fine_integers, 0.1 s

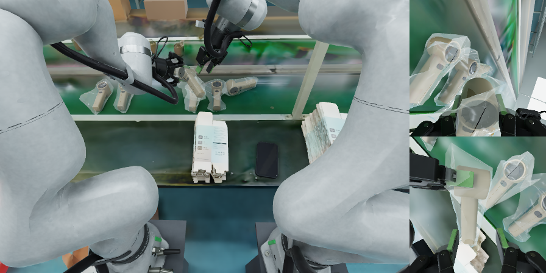R 614 44 185, -16 48 -86, 61 -63 -47, 52. L 643 128 146, 46 -69 -56, 49 -32 81, 47. Camera -110 5 717, 59 4 -80, 3 -100 -3
61352,4449,18467,-24427,-9074,-210,5231,64342,12753,14637,19881,8620,2107,4682

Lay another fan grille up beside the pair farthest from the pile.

63459,2012,17438,-24236,-12023,-554,7484,65557,16488,13517,21966,8607,2231,644
